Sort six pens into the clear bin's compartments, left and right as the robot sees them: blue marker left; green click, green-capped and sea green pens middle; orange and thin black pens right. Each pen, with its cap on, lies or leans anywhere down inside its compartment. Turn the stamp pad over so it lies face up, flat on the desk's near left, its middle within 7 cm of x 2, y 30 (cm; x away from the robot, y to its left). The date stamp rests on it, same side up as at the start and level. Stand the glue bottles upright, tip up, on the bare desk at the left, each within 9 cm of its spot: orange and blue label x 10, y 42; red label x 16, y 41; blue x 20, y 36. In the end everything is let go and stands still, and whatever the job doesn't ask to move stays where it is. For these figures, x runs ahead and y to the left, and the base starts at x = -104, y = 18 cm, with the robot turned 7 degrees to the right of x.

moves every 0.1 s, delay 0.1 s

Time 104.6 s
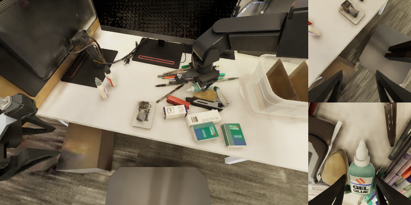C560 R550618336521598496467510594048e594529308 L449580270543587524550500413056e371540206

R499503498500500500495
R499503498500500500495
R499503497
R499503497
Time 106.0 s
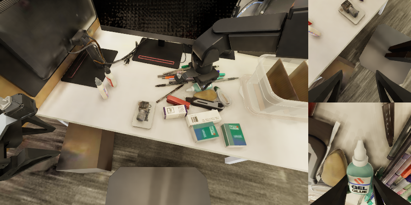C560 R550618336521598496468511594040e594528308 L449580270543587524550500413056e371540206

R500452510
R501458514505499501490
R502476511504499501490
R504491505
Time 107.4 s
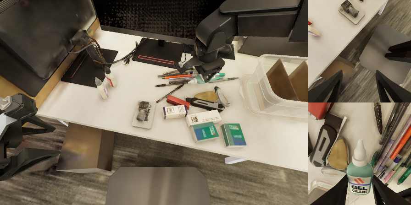C560 R550607337521598496467511594040e595521308 L449580270543587524550500413056e371540206

R488495503500502507490
R475490505499504515490
R470487507499505519490
R472490507499505518490
R474492507498505517490
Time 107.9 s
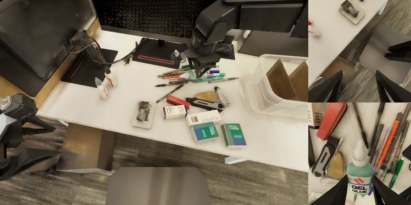C560 R539601339499600495469505595040e597521308 L449580270543587524550500413056e371540206

R473495505497505517490
R473495505497505518490
R471494505497505518490
R472496506497506518490
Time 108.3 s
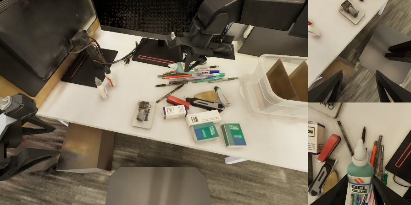C560 R527596341473596493474500596040e598524307 L449580270543587524550500413056e371540206

R471499506497505518490
R470502505498505517490
R467504505498505517490
R464507503497503518490e490535500
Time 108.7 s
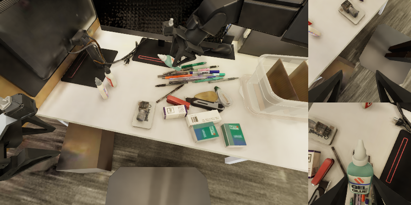C560 R514593344445583494482495598040e598532306 L449580270543587524550500413056e371540206

R465511504497503518490e487538500
R465513505496505518490
R466514506496505517490
R465513506497504518490
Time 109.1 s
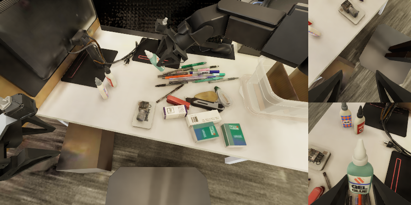C560 R501594347425566495488494599040e594544306 L449580270543587524550500413056e371540206

R465514505496504518490
R466515505496505517490
R465514506496505517490
R465514504496504518490
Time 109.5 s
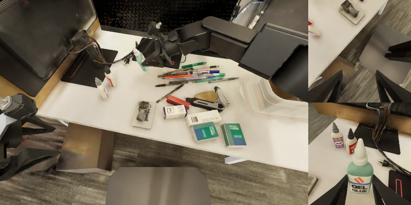C560 R487597350410543498495494600040e586554306 L449580270543587524550500413056e371540206

R465515505496505517490e469532496
R467520505496505515490
R467522505496505515490
R474532503496503508490
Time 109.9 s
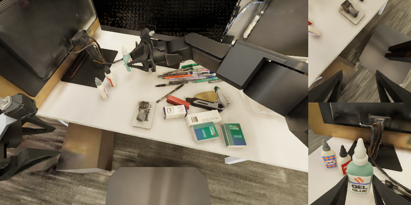C560 R474600352402520502501495600040e574562306 L449580270543587524550500413056e371540206

R480538501497502502490
R491533500497502499490
R497526497497501498490
R500516496
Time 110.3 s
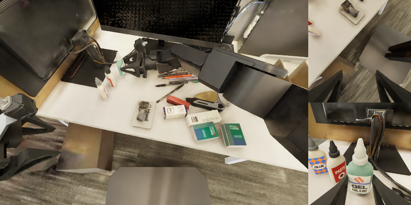C560 R469607354401517503503496600040e565565306 L449580270543587524550500413056e371540206

R498511496
R496508494498499500522
R496508494498499500522
R496508495499500500520
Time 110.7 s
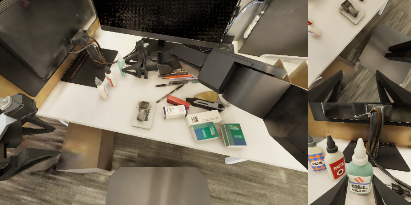C560 R470609354402517504503497600049e564565306 L449580270543587524550500413056e371540206

R496508495
R497507494
R498506495
R500503498
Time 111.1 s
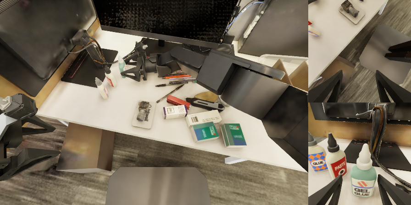C560 R469610353402517503503498600060e564566305 L449580270543587524550500413056e371540206

R514498499
R528494499
R538486501500501495500
R539480503500501490500
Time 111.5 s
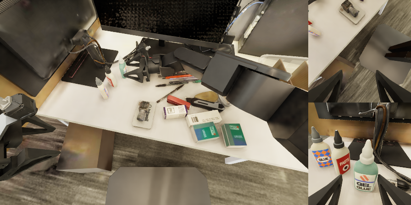C560 R474611352402521503503499600060e569566305 L449580270543587524550500413056e371540206

R531467499502499490500
R526463499502499488500
R513466502503499495500e521490499
R505476505504499501500e509496499
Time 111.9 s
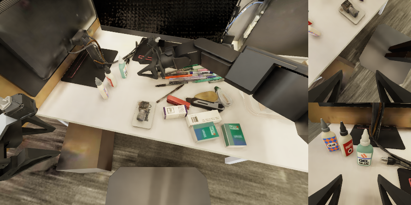C560 R487605351408539503503501600060e584563303 L449580270543587524550500413056e371540206

R499490502
R499495501
R499496501
R499496501
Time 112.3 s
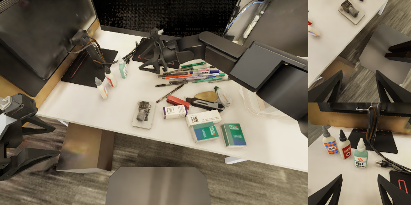C560 R488601352408538503503499600060e586562303 L449580270543587524550500413056e371540206

R499496501
R498496501
R499497500
hold
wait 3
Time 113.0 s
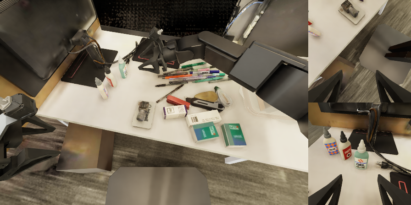C560 R488601352407537503503499600060e586562303 L449580270543587524550500413056e371540206

R506502501502500492460
R512503502503499485460
R514497503504497485469
R518497506504498484489
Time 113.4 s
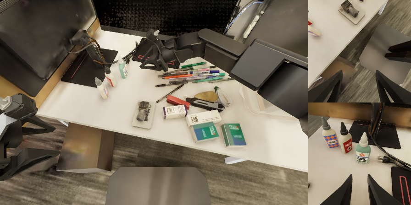C560 R489603351414550503501496600020e586560303 L449580270543587524550500413056e371540206

R518499504503498483500
R517501502503498483500
R516500503504498483500
R516500503504498483500
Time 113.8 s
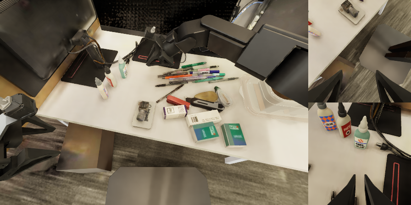C560 R496603353431573503496492600015e587552306 L449580270543587524550500413056e371540206

R516500503503498484500
R516500503503498484500
R516501504503498483500
R514500503503497483500
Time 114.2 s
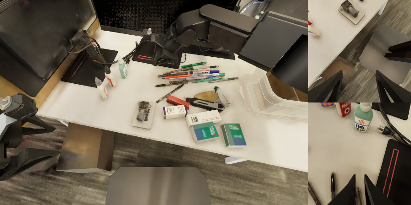C560 R503604354449586505492490599015e586547309 L449580270543587524550500413056e371540206

R512500503503497483500
R510500502503497483500e490491505
R511501502503498483500e490492505
R511501502502499485500
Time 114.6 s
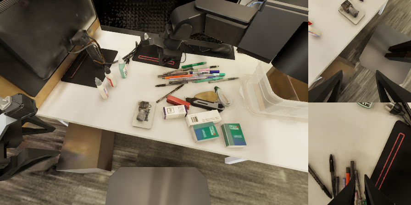C560 R510606354475597508485488598015e583541311 L449580270543587524550500413056e371540206

R513499503503498484500
R513499504503498483500
R514501504503498482500
R514501504503498482500
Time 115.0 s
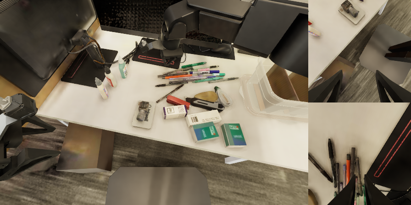C560 R515606355496599511479489597015e579538312 L449580270543587524550500413056e371540206

R515504505503498482500
R515506506503498482500
R511510505502499486500e479484505
R508513505502500491500e481485504
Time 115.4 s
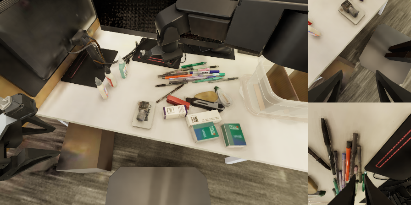C560 R519609355521597514473492596015e572535314 L449580270543587524550500413056e371540206

R509511507502500494500
R506512505
R505512503
R503511502e491497501
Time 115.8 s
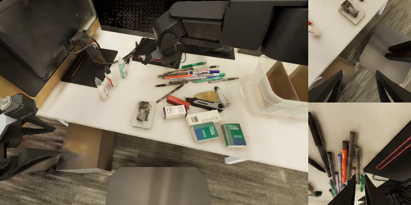C560 R521611358525595517473490596015e568532315 L449580270543587524550500413056e371540206

R502513499e490498501
R503510501
R502506504
R503507503
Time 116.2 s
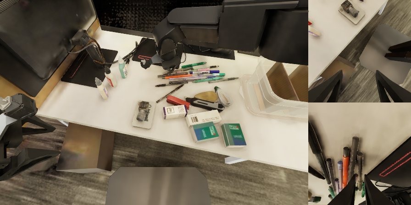C560 R521616357525596516472491596015e566533315 L449580270543587524550500413056e371540206

R503505502
R503504501
R503504500
R502504500
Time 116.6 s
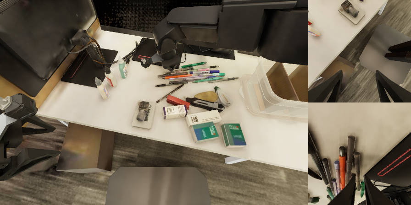C560 R521616358525595517472491596015e565533315 L449580270543587524550500413056e371540206

R502504500
R502504500
R502503500
R502503499
R501502499
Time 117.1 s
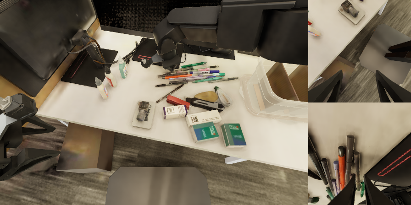C560 R521616358526595517473491596015e565533315 L449580270543587524550500413056e371540206

R501502499
hold
hold
R501503499500499499500
R501505499
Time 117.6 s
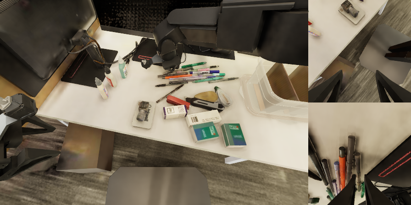C560 R522617358526595517472491596015e565533315 L449580270543587524550500413056e371540206

R500508498
R499509499
R499510499
R499509501
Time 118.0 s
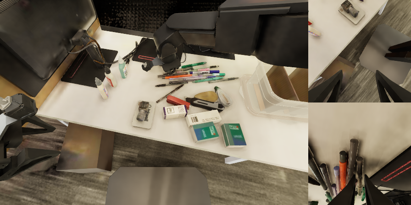C560 R522620357526595517472491595015e564535315 L449580270543587524550500413056e371540206

R499505501
R500502501
R500503500500500500485
R501502500500500500485
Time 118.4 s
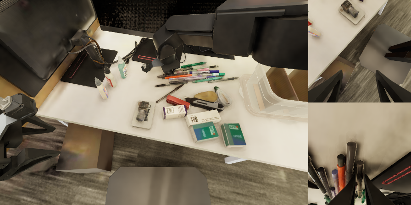C560 R521621357526595516471492595008e563535315 L449580270543587524549500413056e371540206

R502502501501500500492
R502502501500500500492
R502502501500501500492
R502498502
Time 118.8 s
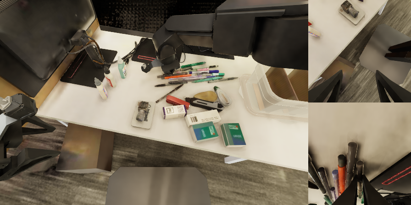C560 R521621357526595517470491595008e563535315 L449580270543587524550500413056e371540206

R502494503
R501489504
R500484505
R500477505
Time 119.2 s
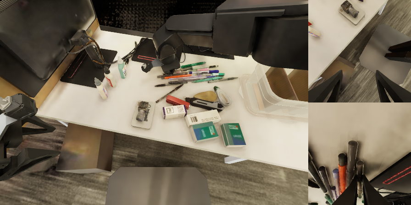C560 R522621357527595516471492595008e563535315 L449580270543587524550500413056e371540206

R499469508
R499475508
R500485506
R501493502
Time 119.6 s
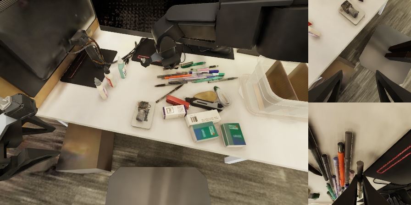C560 R521615358527595516471492595008e564531316 L449580270543587524550500413056e371540206

R500493502
R501493502
R501494502
R501494503
R500495503
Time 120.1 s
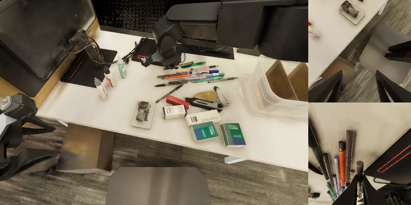C560 R522614358527595516471492595008e564531316 L449580270543587524550500413056e371540206

R499497501
hold
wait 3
R515487495504504503492
R530475490508509506492
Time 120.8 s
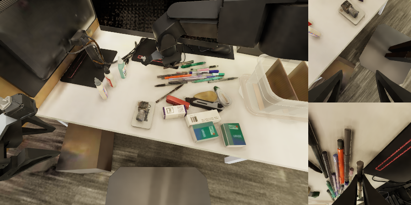C560 R522612358526595518475488596008e571529314 L449580270543587524550500413056e371540205

R541468485508509507492
R536469482507508507492
R528471479507507507492e550477482
R528471480508507507492e547475479
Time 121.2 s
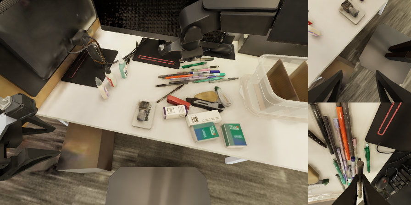C560 R539598354519595526495475597008e594523308 L449580270543587524549500413056e371540206

R534469481509507505492
R536474480508509506492
R535473481508508507492
R532469483509508507492e540481467
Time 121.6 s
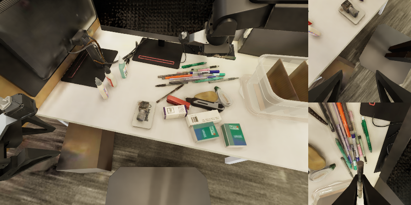C560 R554587348516593535511464592008e613516297 L449580270543587524550500413056e371540206

R531475487507507506492e533481469
R531483487504503504492
R526493489502503503492
R529496492502502503492
